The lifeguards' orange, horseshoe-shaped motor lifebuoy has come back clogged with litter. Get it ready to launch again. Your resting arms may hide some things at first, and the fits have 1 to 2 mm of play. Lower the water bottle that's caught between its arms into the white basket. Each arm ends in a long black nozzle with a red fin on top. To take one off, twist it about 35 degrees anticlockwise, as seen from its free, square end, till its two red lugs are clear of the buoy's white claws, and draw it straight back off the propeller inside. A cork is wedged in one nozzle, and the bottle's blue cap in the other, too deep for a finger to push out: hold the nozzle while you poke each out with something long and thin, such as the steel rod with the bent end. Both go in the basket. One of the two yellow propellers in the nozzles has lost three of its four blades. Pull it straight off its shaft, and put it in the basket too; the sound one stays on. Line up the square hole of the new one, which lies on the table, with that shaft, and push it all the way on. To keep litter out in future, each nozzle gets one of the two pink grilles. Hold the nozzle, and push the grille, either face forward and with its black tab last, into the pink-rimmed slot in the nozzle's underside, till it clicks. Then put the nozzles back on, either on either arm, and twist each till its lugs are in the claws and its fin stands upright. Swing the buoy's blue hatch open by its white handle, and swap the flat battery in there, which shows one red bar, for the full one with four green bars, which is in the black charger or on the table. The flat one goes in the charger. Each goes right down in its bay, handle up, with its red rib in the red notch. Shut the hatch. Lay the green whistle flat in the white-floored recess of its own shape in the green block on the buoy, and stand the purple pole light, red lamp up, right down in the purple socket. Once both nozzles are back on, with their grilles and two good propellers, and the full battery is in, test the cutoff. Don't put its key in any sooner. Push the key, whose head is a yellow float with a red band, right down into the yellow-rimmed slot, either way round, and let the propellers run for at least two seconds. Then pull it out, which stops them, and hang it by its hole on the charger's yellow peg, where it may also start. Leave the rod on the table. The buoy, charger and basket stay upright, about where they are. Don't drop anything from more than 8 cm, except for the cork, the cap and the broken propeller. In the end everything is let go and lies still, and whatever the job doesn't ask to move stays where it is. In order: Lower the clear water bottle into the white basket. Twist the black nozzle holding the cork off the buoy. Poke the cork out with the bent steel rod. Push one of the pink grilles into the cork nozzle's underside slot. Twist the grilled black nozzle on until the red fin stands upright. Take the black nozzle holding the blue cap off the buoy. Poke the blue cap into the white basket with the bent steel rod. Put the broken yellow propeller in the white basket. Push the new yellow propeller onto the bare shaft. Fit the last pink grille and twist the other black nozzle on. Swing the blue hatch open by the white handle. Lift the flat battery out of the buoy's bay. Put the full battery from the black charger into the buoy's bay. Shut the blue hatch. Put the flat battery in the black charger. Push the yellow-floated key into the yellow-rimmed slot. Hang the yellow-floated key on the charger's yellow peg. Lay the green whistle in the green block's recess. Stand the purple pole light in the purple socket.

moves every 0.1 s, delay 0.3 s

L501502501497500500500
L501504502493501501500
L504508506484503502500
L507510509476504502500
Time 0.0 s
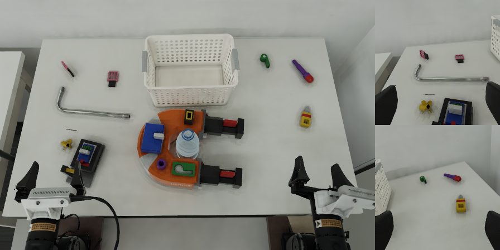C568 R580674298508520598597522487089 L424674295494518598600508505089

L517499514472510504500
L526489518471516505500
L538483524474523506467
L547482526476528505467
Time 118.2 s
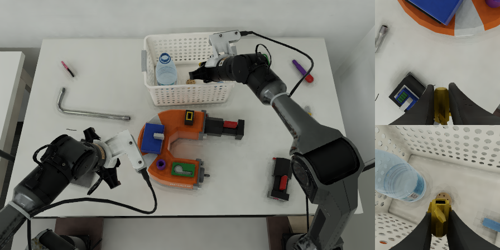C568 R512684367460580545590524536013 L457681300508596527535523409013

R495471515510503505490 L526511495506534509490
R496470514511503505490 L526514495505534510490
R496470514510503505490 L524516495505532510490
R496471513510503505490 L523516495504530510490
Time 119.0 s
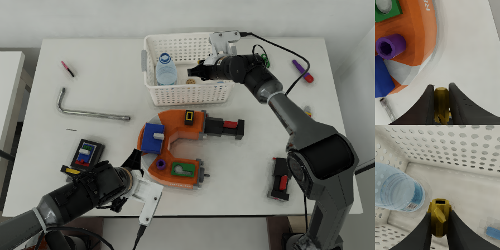C568 R511683371459576550590526534013 L470688289508597524457525413013

R498497500 L508504507503504501490
L507503508503503500490
L506503509503502500490
L506503509503502500490
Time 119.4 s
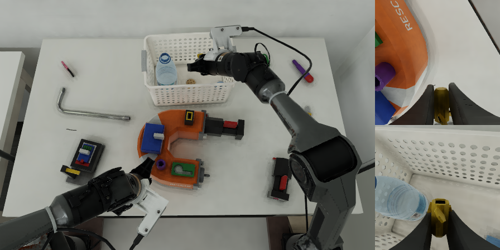C568 R510679372458574553590527534013 L472691288506597523444522420013

L505502507
L503501504
L502500502
L502499501
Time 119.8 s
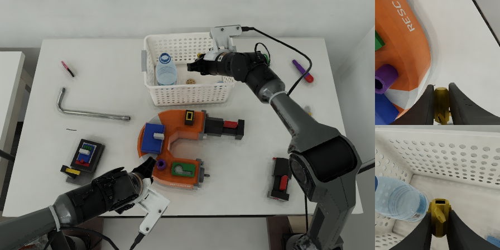C568 R510679372458574553590527534013 L473692289506597525443524421013

hold
hold
L504504496500508503490
L508510491500515506490
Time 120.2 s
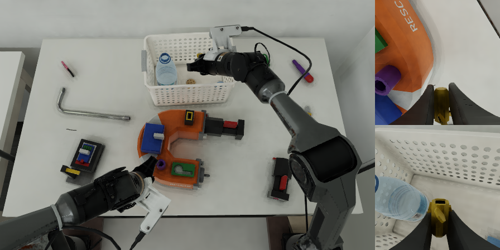C568 R510679372458574553590527535013 L474692289506597525442524422013

L510515488500521509490
L509517487500523510490
L508519486499524511490
L506520486499524512490
L504521486499523513490
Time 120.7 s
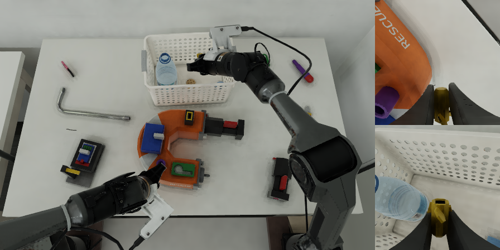C568 R510679372458574553590527535013 L477696286503597524424518437013

L503521486499523513490
L501522488499520511490
L500523490499517510490
L498524494499510507490
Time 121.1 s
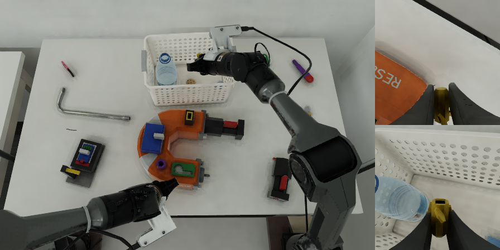C568 R510679372458574553590527535013 L480702282497597522410508456013

L495524496499505505490
L493518498500502504490
L492512498
L492506498
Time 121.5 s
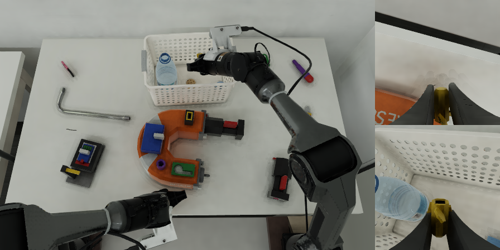C568 R510679372458574553590527535013 L483710280495597522405502470013

L492502499
L492501499
L492500498
L492500498
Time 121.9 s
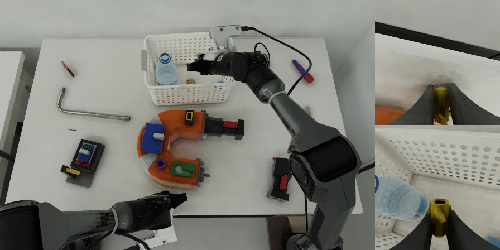C568 R510679372458574553590527535013 L483713280495597522404502472013

L492500499
L492500499
L493500499
L495499500
L497499500
hold
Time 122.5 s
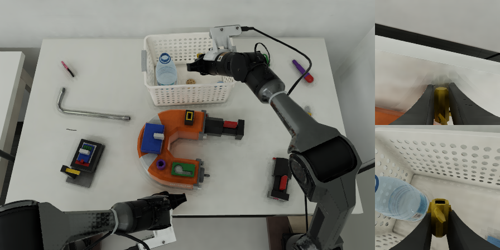C568 R510679372458574553590527535013 L482713280494597522404500471013

hold
hold
hold
hold
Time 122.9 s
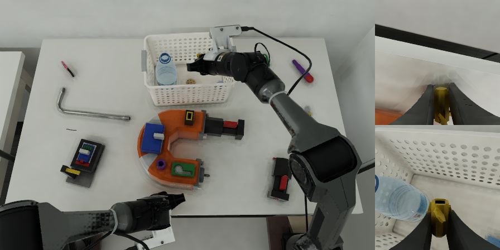C568 R510679372458574553590527535013 L481713280493597522404499471013

L500500500500500500514
L500500500500500500513
L500500500500500500509
hold
R501501500501500500520 L500494499
R501501500501500500520 L501487497
R501501500501500500514 L501472495500496498500
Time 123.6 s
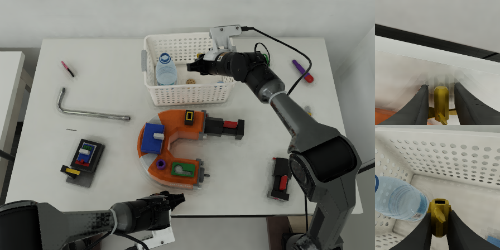C568 R510679372458574553590527535013 L481713280493597522404499471025

L502460493499493495500
L498456496498482489500
L493458499498473484500
R500494497 L488461504498467481500
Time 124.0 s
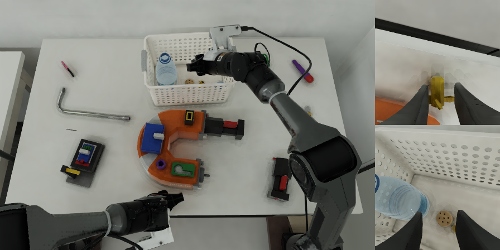C568 R510679372458573553590526535031 L480706279493597523405501468025

R499488494500500499500 L486462507498464480500
R496474484499500498500 L484463508497463479500
R494463476498500496500 L483465509497463479500
R490452462497500495500 L482466510497464478500
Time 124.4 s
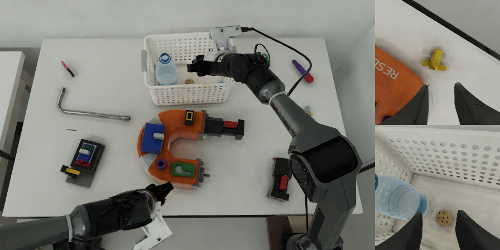C568 R510678371457573554590527535031 L476691280505597523423518439025

R488447453497501494500 L482466511498464478500
R486455443496502493494 L483466512498464478500
R485465437495502493494 L483467514499464478500
R484481432495502492500 L485467515499464477500
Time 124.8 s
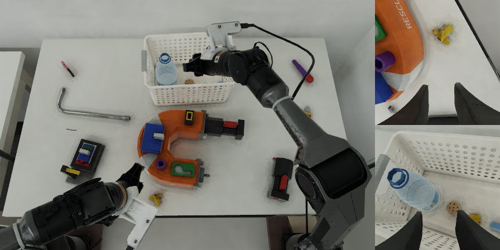C568 R506662358461576551591524534030 L465678283516595527466531411025

R484492431495503492500 L486467517500464476500
R485507431495503491500 L486469518500465476500
R486519432495503490500 L487470519501465476500
R486531435496503489500 L488473520502465476500
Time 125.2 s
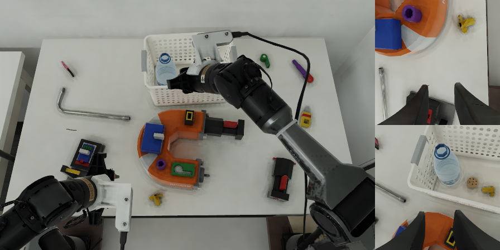C568 R499651337463579549592522534026 L457670285523592533507533406025

R487538438497504489500 L489475521502465475500
R488546443497504489500 L490478521503465475500
R490551447498504488500 L491481522503466476500
R491557452499504488500 L493486522503467477500
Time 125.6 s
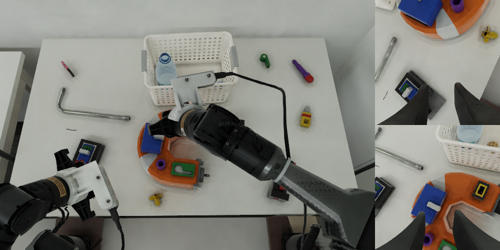C568 R491656311468584544593519533026 L449664287526586545551527418025

R492562456500504488500 L494489523504468477500
R492570463501503487500 L496491523505472480500
R492574467501502487500 L498491523506476482500
R495571476502502488500 L501490521506483486500
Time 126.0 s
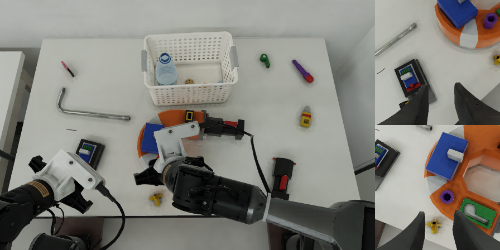C568 R486670290473588539594516530026 L443662288523581553582513445025

R498566483503502488500 L501489521506487490500
R501556491504501489500 L503488520506493493500
R504548495505501489500 L505488519507496495500
R507537501506500490500 L506488519507499496500
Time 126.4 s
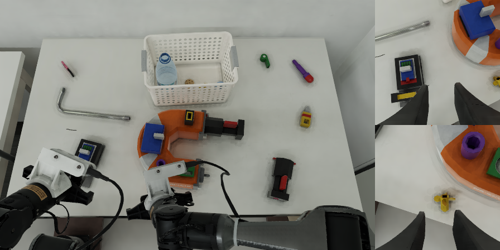C568 R482690276478591536595512528026 L442663289521579558594501465025

R510528504506500490500 L506488518507499496500
R511520508506500491500 L506488518507500497500
R512515510507500491500 L506488518507500497500
R513513511507500490500 L506490516506500497500
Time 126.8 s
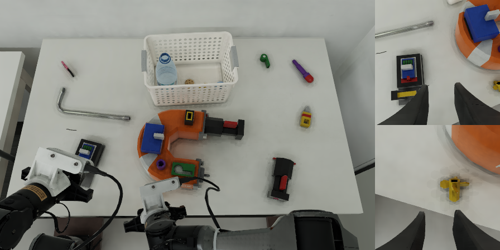C568 R480700272479592534596511527026 L441663289520578559595500468025

R514513512507500490500 L505491513505500498500
R514513512507500490500 L503493509504500498500
R514512512507500490500 L502495505
R513510510506500492500 L500497502
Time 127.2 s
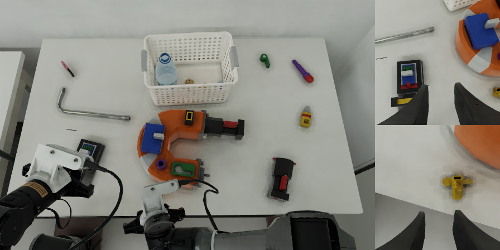C568 R479701272479592534596512527026 L442661292522576562595499468025

R510506507504500494500 L499498501
R507502504502500496500
R504501502
R502500501
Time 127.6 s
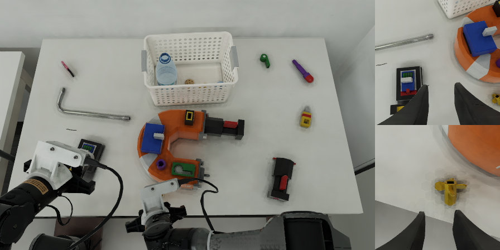C568 R482704274484591539596505528026 L443660294523574564595499468025

hold
hold
hold
R501504503
